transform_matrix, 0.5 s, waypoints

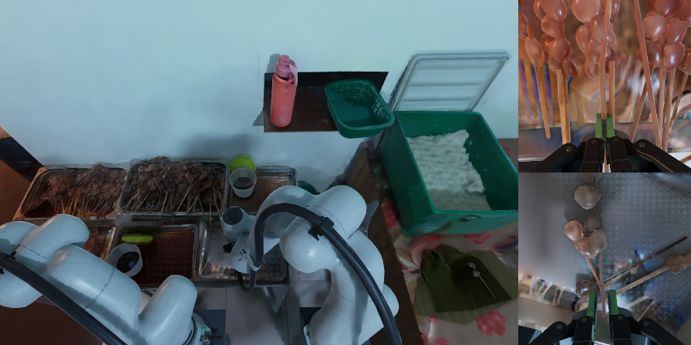R 311 70 91, 0 -1 -100, 36 -93 1, 16. L 256 841 61, -4 -1 -100, 0 -100 1, 5. Camera -89 -6 1277, 56 -1 -83, -2 -100 0
right matrix: 0.932 0.361 0.000 0.311 0.361 -0.932 -0.007 0.070 -0.002 0.006 -1.000 0.091; gripper: 0.016
left matrix: 0.999 -0.003 -0.040 0.256 -0.003 -1.000 -0.012 0.841 -0.040 0.013 -0.999 0.061; gripper: 0.005

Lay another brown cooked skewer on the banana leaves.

right matrix: 0.924 0.382 -0.002 0.256 0.382 -0.924 -0.005 0.050 -0.004 0.004 -1.000 0.074
left matrix: 0.999 -0.003 -0.044 0.256 -0.004 -1.000 -0.010 0.840 -0.044 0.010 -0.999 0.081; gripper: 0.028
